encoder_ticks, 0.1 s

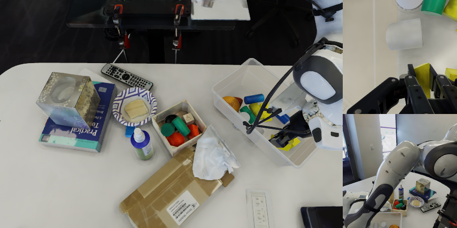R joints 40 75 -4 -64 -10 130 4, 577 389 31, 1 -25 -97, -64 74 -19, 22. Camera 810 64 687, -45 0 -89, 1 100 0
2497,2901,2005,1325,1934,3526,2090,22

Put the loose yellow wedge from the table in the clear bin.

2504,2908,2000,1335,1932,3523,2097,0
